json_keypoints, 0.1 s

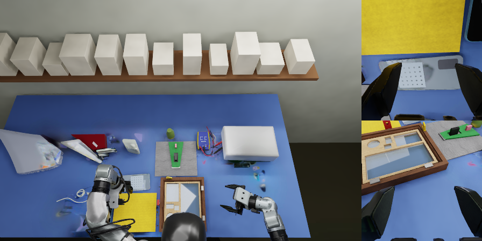R 226 -156 93, 26 82 -50, 95 -31 -1, 74. L 237 277 65, -10 -9 -99, 5 99 -10, 65. Camera 49 15 1095, 46 2 -89, 4 -100 -1
{"right": {"points": [195.0, -254.7, 153.9, 181.1, -141.3, 94.1, 270.9, -170.3, 92.8]}, "left": {"points": [248.8, 288.0, 183.8, 238.8, 318.9, 60.8, 234.9, 234.9, 69.0]}}

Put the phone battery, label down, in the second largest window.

{"right": {"points": [195.0, -254.7, 154.0, 180.7, -141.2, 94.1, 271.3, -170.4, 92.8]}, "left": {"points": [222.2, 351.1, 170.9, 186.9, 380.6, 52.2, 199.7, 296.8, 58.0]}}
